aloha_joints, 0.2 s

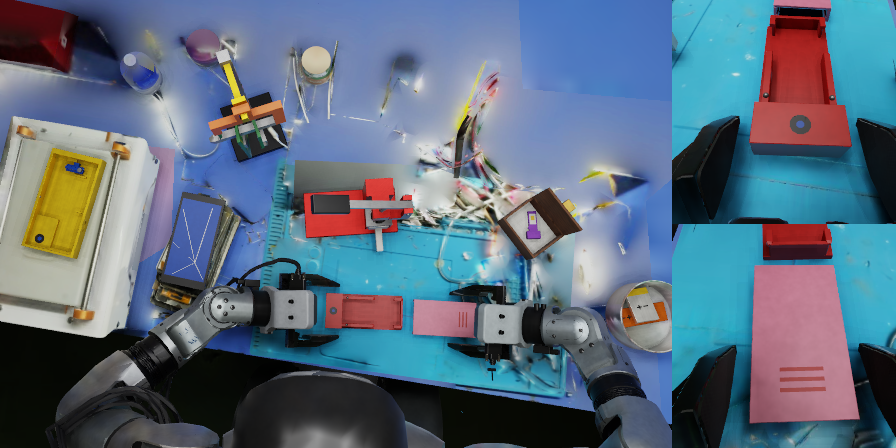R joints -13 -62 40 22 22 -40 56, 145 -172 12, 3 78 -62, 100 -4 0, 67. L joints -20 51 -51 -6 -19 -4 -38, 150 9 13, -1 -88 -48, -100 0 2, 68. Camera 159 8 873, 14 0 -99, 4 -100 1
[-0.351, 0.894, -0.889, -0.104, -0.326, -0.066, -0.667, 0.83, -0.225, -1.085, 0.695, 0.390, 0.388, -0.690, 0.977, 0.82]

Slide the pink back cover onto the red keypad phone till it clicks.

[-0.351, 0.894, -0.888, -0.103, -0.326, -0.066, -0.667, 0.42, -0.222, -1.093, 0.695, 0.374, 0.386, -0.678, 0.971, 0.42]
